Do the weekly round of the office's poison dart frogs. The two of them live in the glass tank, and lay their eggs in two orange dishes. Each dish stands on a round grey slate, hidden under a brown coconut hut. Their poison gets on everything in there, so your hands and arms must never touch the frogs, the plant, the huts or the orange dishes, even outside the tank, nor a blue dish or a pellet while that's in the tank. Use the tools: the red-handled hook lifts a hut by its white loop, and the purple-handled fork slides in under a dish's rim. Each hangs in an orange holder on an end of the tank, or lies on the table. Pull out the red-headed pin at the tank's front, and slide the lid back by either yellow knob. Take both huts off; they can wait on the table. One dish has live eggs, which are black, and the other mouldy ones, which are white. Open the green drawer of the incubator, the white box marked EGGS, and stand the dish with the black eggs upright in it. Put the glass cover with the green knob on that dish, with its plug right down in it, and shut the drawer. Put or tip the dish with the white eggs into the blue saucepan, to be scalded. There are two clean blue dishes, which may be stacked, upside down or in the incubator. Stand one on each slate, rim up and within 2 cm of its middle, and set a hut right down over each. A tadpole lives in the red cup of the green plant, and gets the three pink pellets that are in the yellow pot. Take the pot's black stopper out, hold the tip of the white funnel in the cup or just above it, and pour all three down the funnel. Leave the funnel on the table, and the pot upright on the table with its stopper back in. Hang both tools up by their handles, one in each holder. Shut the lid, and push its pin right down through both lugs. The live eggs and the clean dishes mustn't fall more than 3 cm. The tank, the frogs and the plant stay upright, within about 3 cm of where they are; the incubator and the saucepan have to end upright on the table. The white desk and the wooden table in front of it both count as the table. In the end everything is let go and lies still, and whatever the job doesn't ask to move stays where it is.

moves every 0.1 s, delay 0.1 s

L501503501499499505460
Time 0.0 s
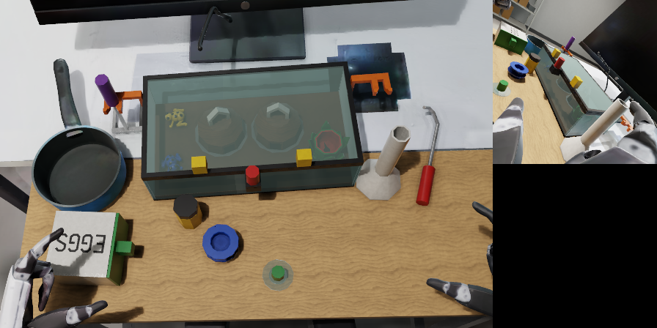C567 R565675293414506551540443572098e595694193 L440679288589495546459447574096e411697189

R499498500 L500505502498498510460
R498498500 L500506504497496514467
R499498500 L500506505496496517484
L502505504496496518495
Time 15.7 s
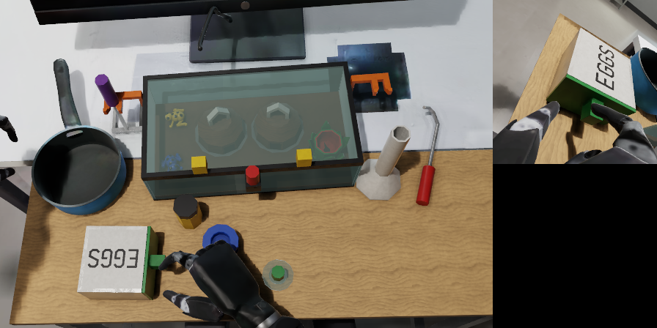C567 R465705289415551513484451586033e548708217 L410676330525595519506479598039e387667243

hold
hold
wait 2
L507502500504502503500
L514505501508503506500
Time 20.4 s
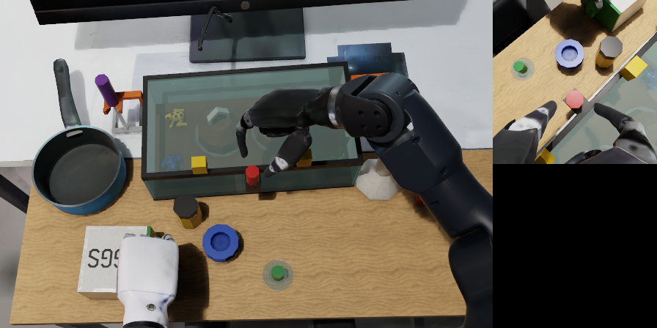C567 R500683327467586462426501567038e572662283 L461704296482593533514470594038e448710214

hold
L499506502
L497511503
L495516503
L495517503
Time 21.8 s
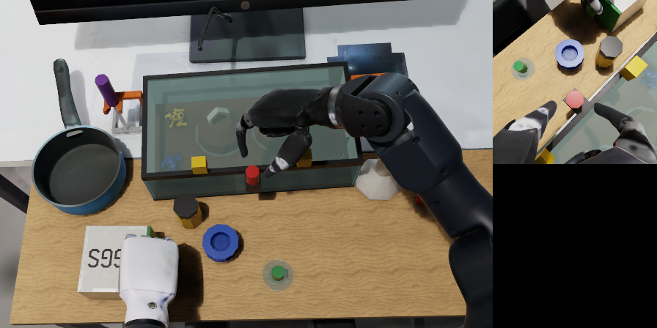C567 R500683327467586462425501567038e572662283 L460710297483593533514469594018e446710210

L470499501
L461499502501498502490
L456499502501496503490
L455500501500495504490
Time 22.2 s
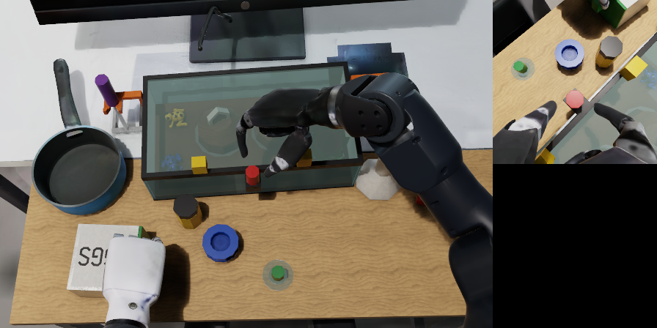C567 R500683327467586462425501567038e572662283 L454710297487593533516469594019e440710210

L468500500500496503490
L480500500500497503490
L488499500500497502490
L491499501
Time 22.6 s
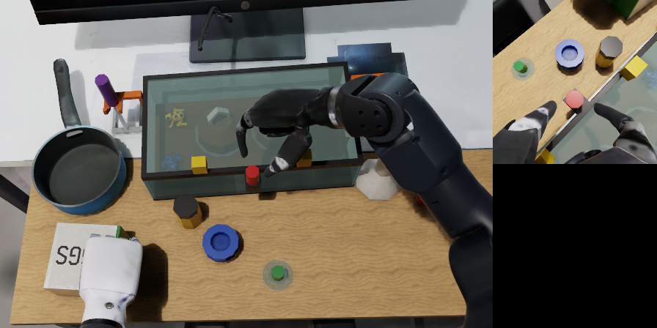C567 R500683327467586462425501567038e572662283 L447710298485593533515469594018e434708209

L502498501
L512497501501498502490
L526499500
L537500500
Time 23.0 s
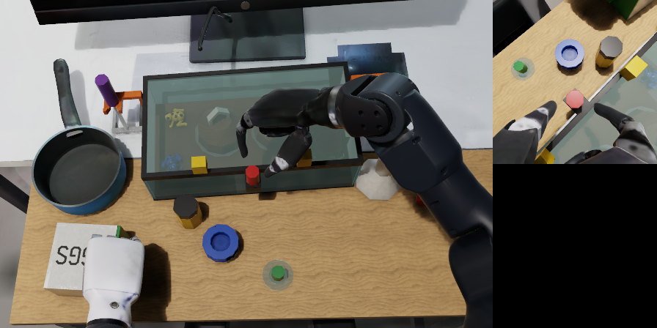C567 R500683327467586462425501567038e572662283 L448710297480592533513470594018e437709209

L545500500500502497490
L543499500500502497490
L529500501
L524500501
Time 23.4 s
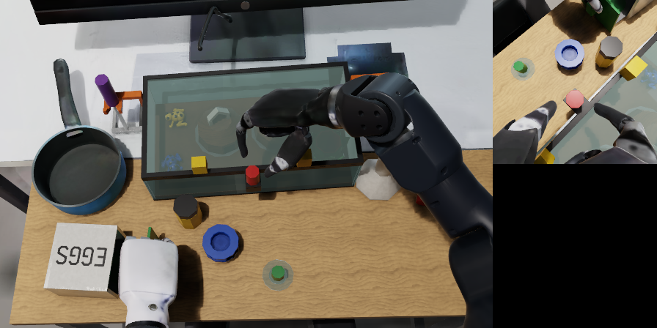C567 R500683327467586462425501567038e572662283 L461710297480592533513469594018e449710209

L521499502
L518500502
L510500502
L505499502500501500525
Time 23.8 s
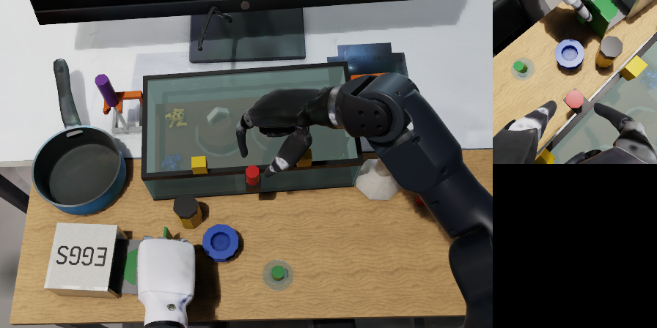C567 R500683327467586462425501567038e572662283 L466710297481593533512469594018e454710210

L504499502500501500525
L504500501500501500514
L502500500500500500505
hold
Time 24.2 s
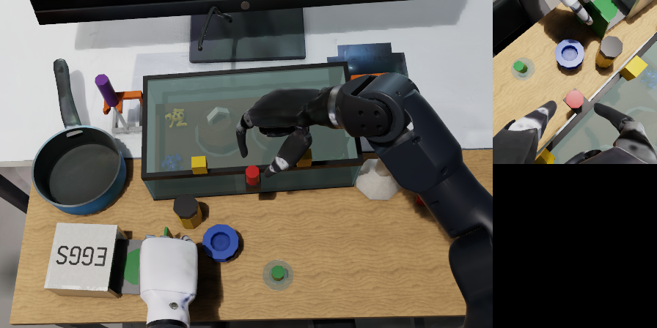C567 R500683327467586462425501567038e572662283 L467710297481593533513469594032e454710210

hold
hold
L501491499
L502482497
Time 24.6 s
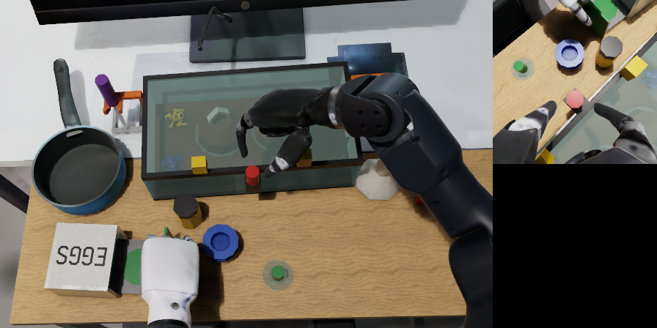C567 R500683327467586462425501567038e572662283 L467710297482593532513470594032e455710211

L503475497
L503475498
L502484499
L501492501
